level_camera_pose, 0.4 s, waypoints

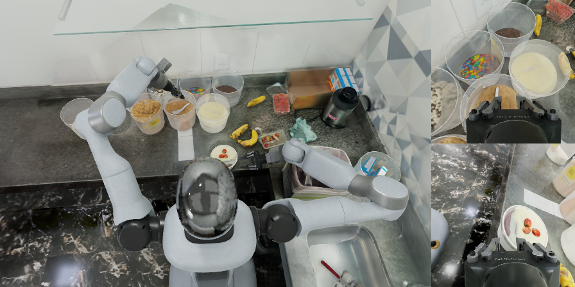R 121 1124 546, -70 70 16, -21 -41 89, 30. L -167 986 854, 38 87 31, 66 -2 -75, 28. Camera 1390, 0 86 51, 100 0 0
R530781386430570516479459589030 L458746464538587531566498425028

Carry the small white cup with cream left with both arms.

R530781386430570516479459589031 L480749430549583525564485424028
